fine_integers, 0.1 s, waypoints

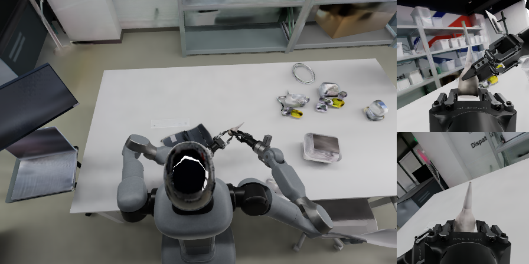R 479 -265 195, 77 55 -31, 35 -78 -52, 43. L 475 -245 178, 63 -78 0, -75 -60 -28, 40. Camera -196 -16 1339, 51 -2 -86, -6 -100 -1
47923,-26470,19494,-21164,-451,-12651,4345,47542,-24491,17776,16311,-10876,18743,4045

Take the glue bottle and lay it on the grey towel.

47768,-26536,19578,-21157,-466,-12638,7524,47669,-24414,17810,16334,-10877,18799,94
